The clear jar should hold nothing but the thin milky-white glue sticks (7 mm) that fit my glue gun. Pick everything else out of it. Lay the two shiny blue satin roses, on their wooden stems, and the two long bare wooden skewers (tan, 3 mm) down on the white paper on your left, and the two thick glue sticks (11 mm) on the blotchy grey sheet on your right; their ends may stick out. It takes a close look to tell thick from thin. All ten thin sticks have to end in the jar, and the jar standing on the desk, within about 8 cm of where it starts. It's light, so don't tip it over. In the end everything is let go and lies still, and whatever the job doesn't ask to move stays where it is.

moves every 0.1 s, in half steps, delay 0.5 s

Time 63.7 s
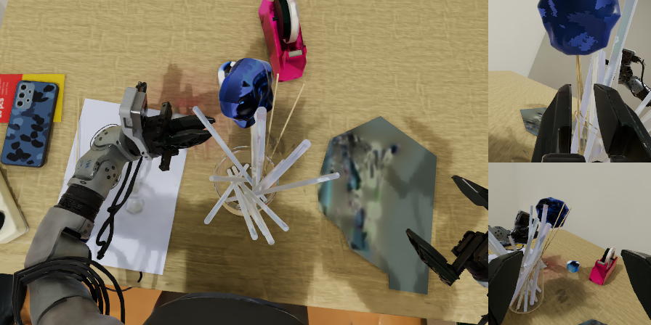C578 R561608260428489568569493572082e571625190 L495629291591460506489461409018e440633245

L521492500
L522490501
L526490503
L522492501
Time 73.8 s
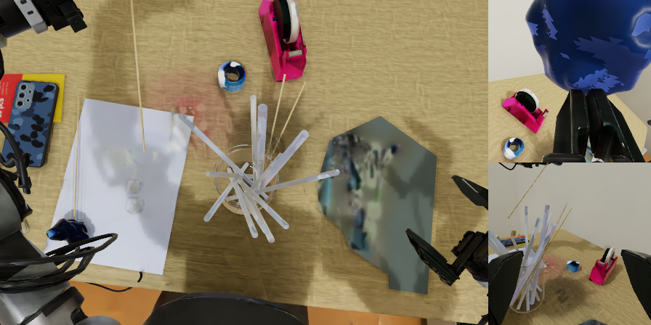C578 R561608260428489568569493572082e571625190 L477577319583510555552449431002e439589257

L495532513493492508498
L494534515491490509498
L497536514491490509498
L499524511494494506498
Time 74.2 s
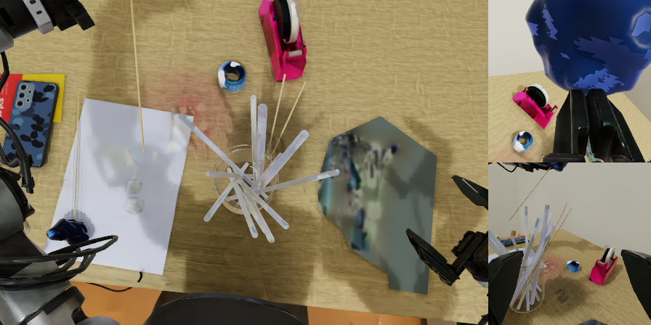C578 R561608260428489568569493572082e571625190 L476581321579515559557449436002e439590257

L496526507494494506498
L493530508493494508498
L493536510492492507498
L493534510492492507498
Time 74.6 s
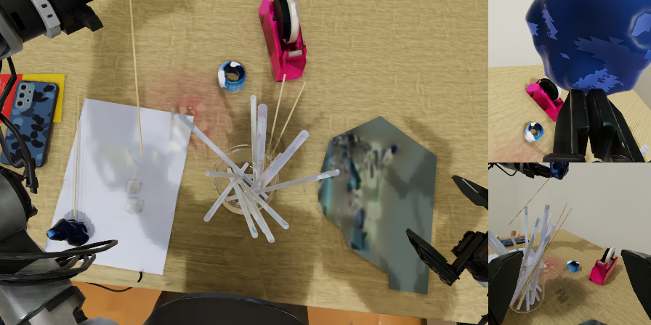C578 R561608260428489568569493572082e571625190 L474588324574523563565449443002e439592258

L493536508491492509498
L493534508491492509498
L494532506492492507498
L493532505492494507498
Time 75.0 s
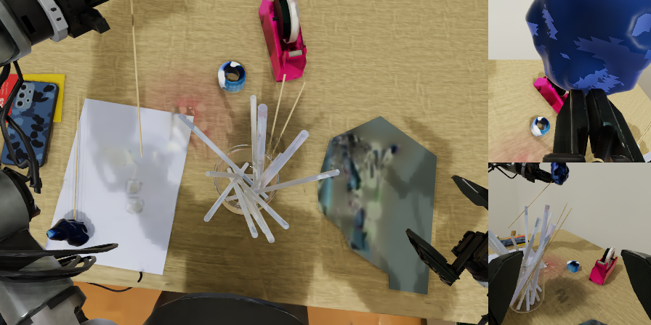C578 R561608260428489568569493572082e571625190 L473592325571528565568449447002e439594258

L491532504493494505498
L488534505492494507498
L486540504492492507498
L489534503492494507498
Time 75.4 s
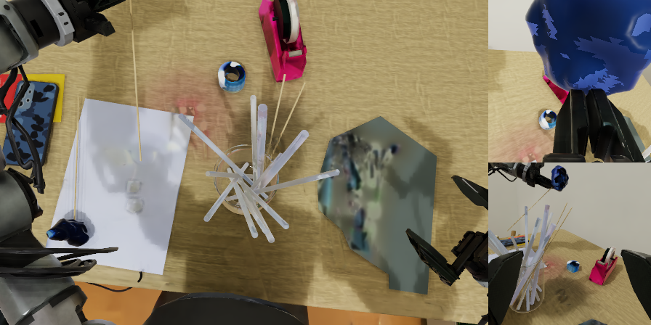C578 R561608260428489568569493572082e571625190 L471598326566534567573450454002e439596258

L489536503492494507498
L486532504492494507498
L486534504492494507498
L486534501493494505498
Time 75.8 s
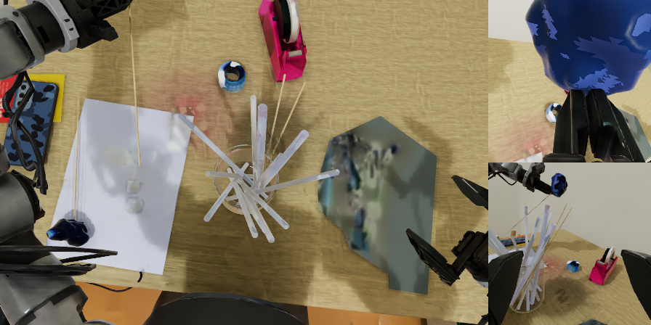C578 R561608260428489568569493572082e571625190 L470603327563538567576450458002e438597258

L484538500490492506498
L482536499492494507498
L485528499494494503498
L483534498491494504498
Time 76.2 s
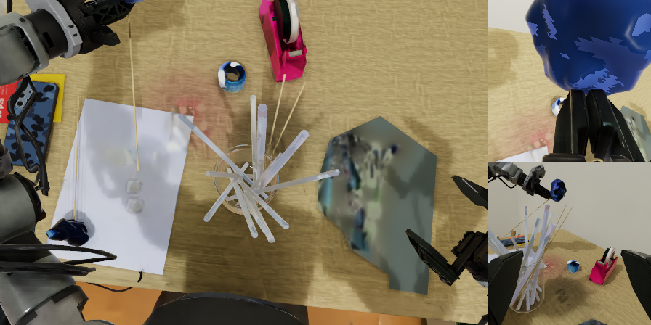C578 R561608260428489568569493572082e571625190 L468607327560543567578450462002e438599258

L483534498493494505498
L483530498493496505498
L483530498493496505498
L481528497493496505498
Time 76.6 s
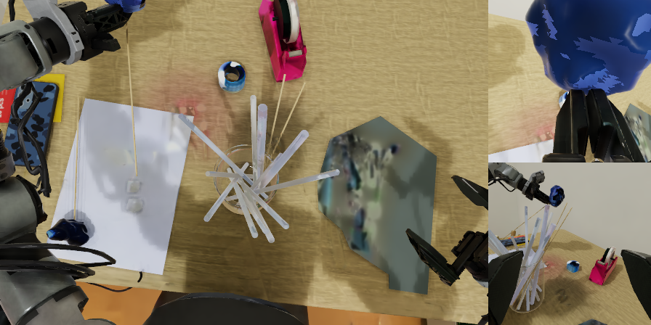C578 R561608260428489568569493572082e571625190 L466613327557548567580450467002e437601257

L476536494491494504498
L474538493490494506498
L477534492491494504498
L479530493491496504498
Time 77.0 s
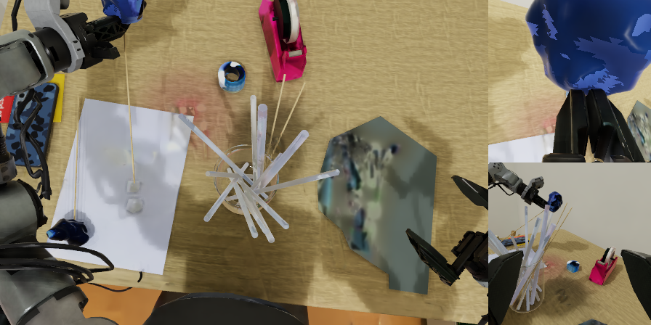C578 R561608260428489568569493572082e571625190 L464618326555552566582450471002e437602257

L477534492491496504498
L477534492491496504498
L477534492493494505498
L478532490493494505498
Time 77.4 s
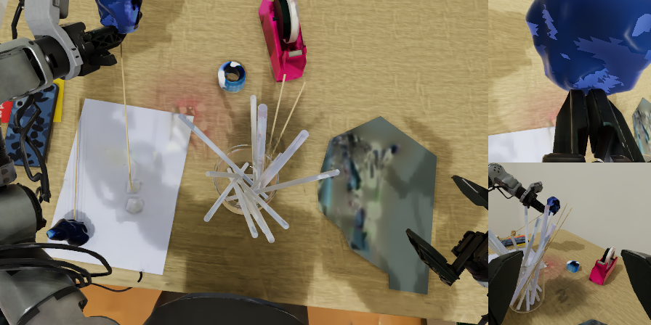C578 R561608260428489568569493572082e571625190 L461623325553555564583450475002e436604256

L477528488493496505498
L481522490493498501498
L480526487490498501498
L475536484489496503498
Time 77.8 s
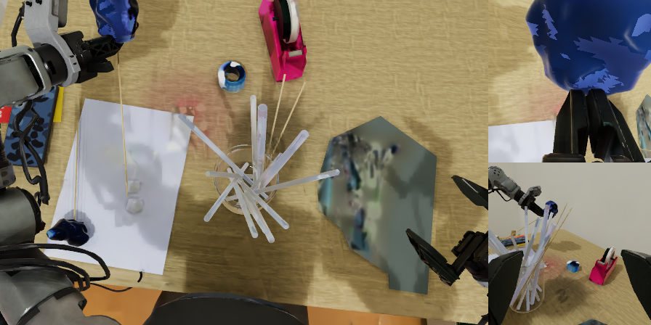C578 R561608260428489568569493572082e571625190 L459628323552559562583449479002e435605255

L473536483488496505498
L475534484491496504498
L480524487494496503498
L475528484491496504498
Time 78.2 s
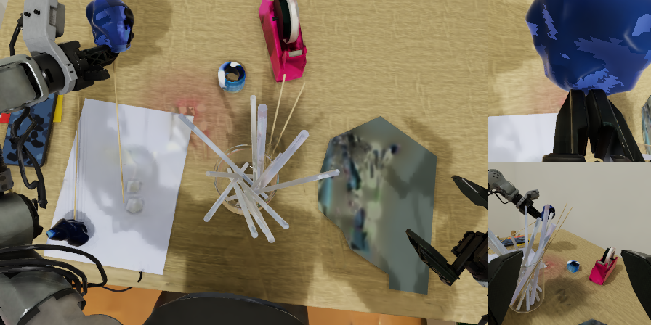C578 R561608260428489568569493572082e571625190 L456632321551561561584448482002e434606254

L481522485492498502498
L479526480490498501498
L474532477488496505498
L474530477488496505498
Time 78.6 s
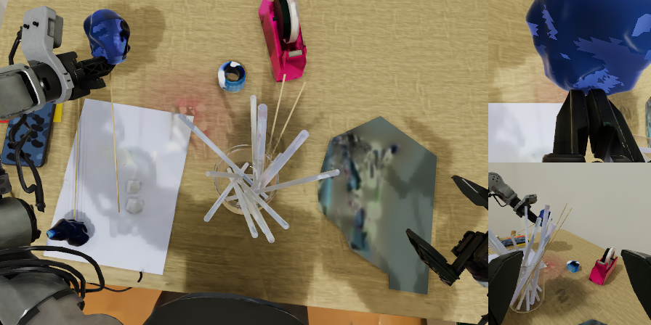C578 R561608260428489568569493572082e571625190 L453637319550565557584448487002e433607253

L479526480490498501498
L479526480490498501498
L478526481489496503498
L476530478488496505498
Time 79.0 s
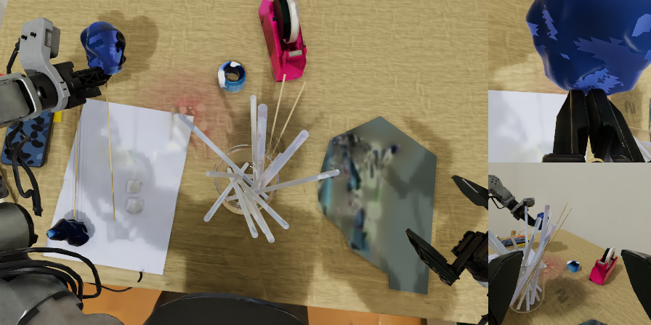C578 R561608260428489568569493572082e571625190 L450641316549568555584447490002e432608252

L477532476489496503498
L475532475489498503498
L480528478492498502498
L480528478491498504498
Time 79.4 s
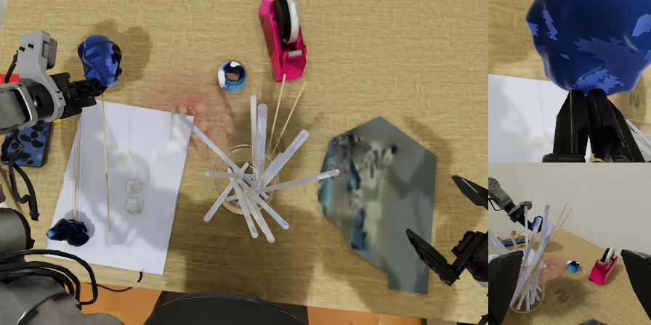C578 R561608260428489568569493572082e571625190 L448644313549570552584446493002e431608250

L477532476490498506498
L479526480493498505498
L479526480493498505498
L479528480493498505498e491496488
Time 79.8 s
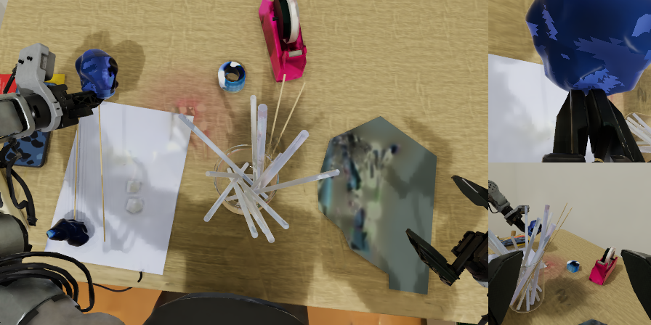C578 R561608260428489568569493572082e571625190 L446648309549573548584446497002e430609249

L482526483494498503498e492496489
L484532480494498503498
L486536479494498503498
L485534478494498503498
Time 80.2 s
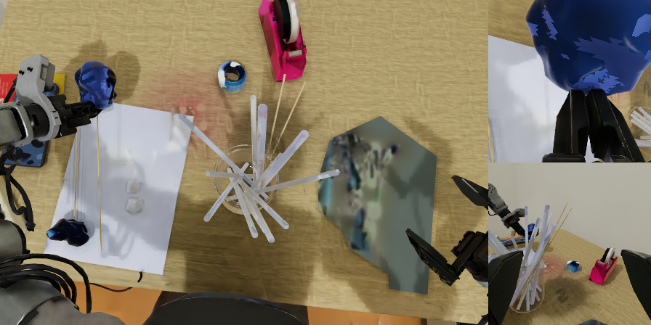C578 R561608260428489568569493572082e571625190 L444653305548576544584446500002e429610247

L484528483494496503498
L487522486
L487522486
L486524488
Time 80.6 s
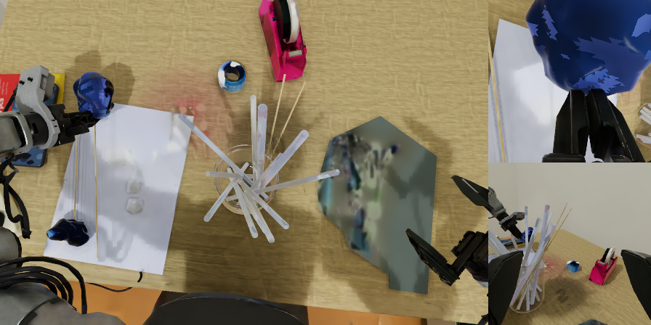C578 R561608260428489568569493572082e571625190 L442657302547578542585448502002e428610246

L488524489498498504498
L487522491
L488526489495498504498
L488524489495498504498
